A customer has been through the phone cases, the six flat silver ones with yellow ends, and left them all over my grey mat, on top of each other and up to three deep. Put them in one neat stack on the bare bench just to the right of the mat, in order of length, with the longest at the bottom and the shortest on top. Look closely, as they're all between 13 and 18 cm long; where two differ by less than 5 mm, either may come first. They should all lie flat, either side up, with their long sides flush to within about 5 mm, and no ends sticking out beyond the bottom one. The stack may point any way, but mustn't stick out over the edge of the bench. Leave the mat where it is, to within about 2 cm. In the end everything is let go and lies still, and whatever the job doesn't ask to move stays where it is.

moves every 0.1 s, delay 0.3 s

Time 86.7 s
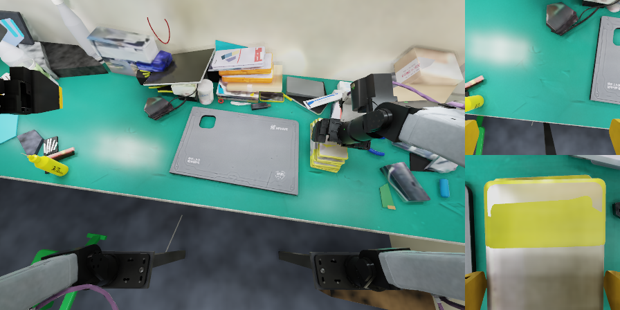C565 R580623318508592539599498484084 L416562300501587549600499499092

hold
R500502501
R500505500499500500490
R500506499
R500507499498500500490
R500507499498500500514
R500506500498500500510
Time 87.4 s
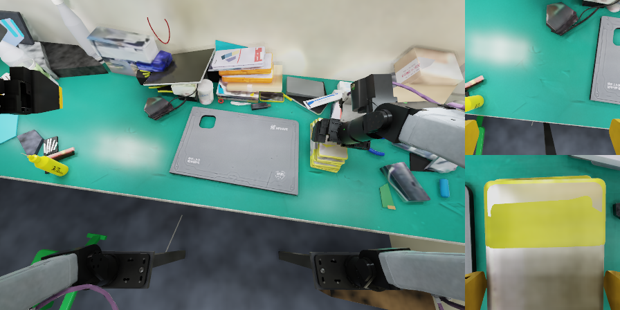C565 R580623318508591540599498484084 L416562300501587549600499499092

R500506500498500500508
R500506499
R500507498
R500507498497500500500
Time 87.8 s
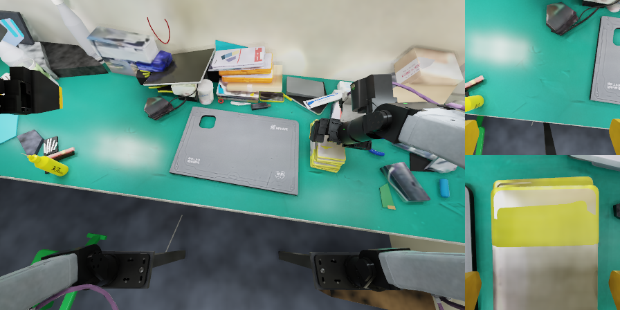C565 R580623318508591540599498484092 L416562300501587549600499499092

R500497500500500500500
R500487501503500500500
R500475502508500501500
R500463503512500501500
R498451496508500501500
R497448489500499500500
R497448481493499499500
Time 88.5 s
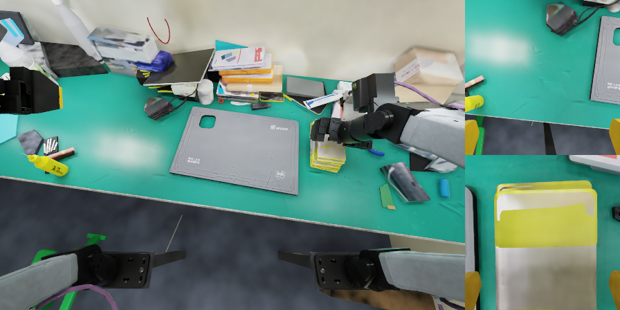C565 R579619319507589545599500484093 L416562300501587549600499499092

R496446475490500499500
R498458471489500499500
R498470470490500499500
R497485475492500499500
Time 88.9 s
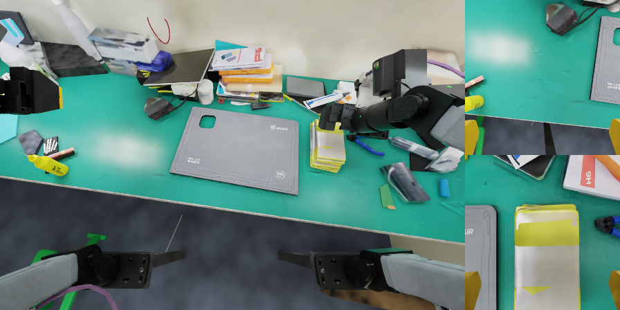C565 R579601318507588546599500484093 L416562300501587549600499499092

R497492482494500499500
R497491489497500500500
R497489493
R497488495
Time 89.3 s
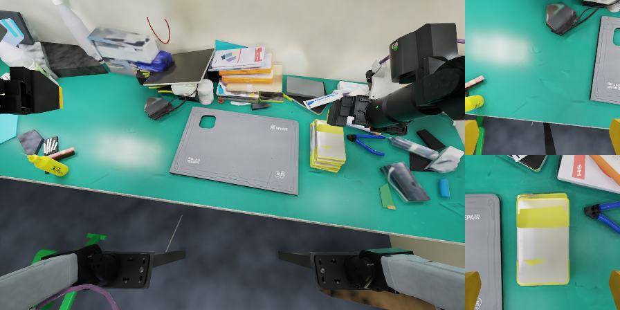C565 R579598312508592539599498485093 L416562300501587549600499499092

R497488497
R497489498
R498493498
R499498498
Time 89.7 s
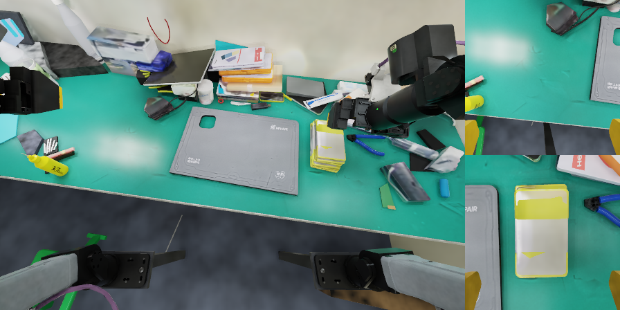C565 R579596312507592539599498485093 L416562300501587549600499499092

hold
hold
hold
hold
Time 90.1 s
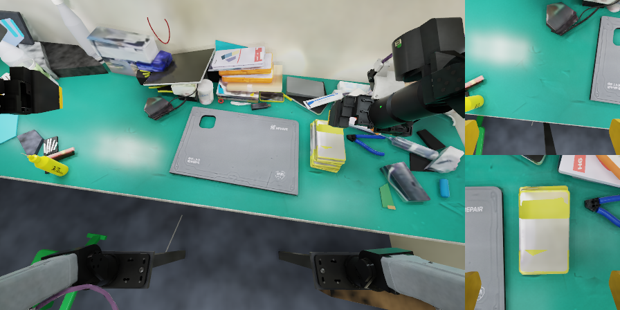C565 R578595311507592539599499485093 L416562300501587549600499499092

hold
hold
hold
hold
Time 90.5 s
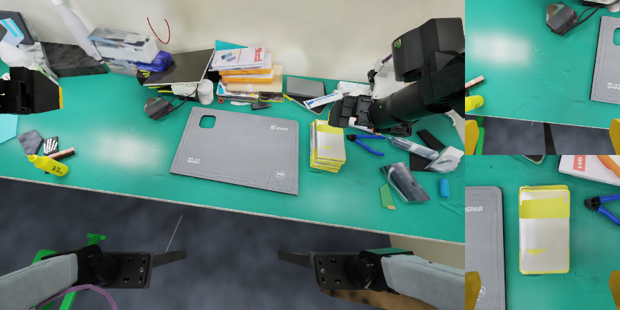C565 R578595311507592539599499485093 L416562300501587549600499499092

hold
hold
hold
hold
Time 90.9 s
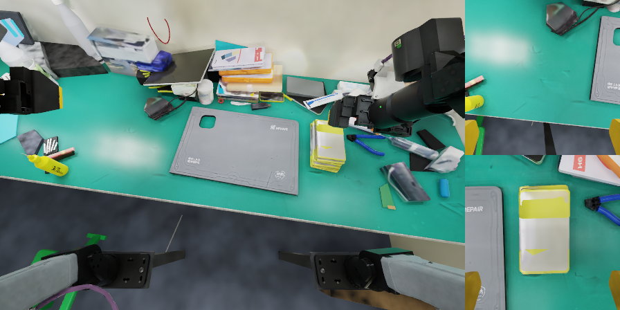C565 R578595311507592539599499485093 L416562300501587549600499499092

hold
hold
hold
hold
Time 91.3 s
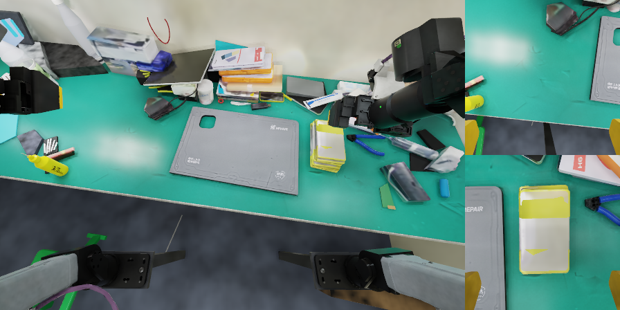C565 R578595311507592539599499485093 L416562300501587549600499499092

done
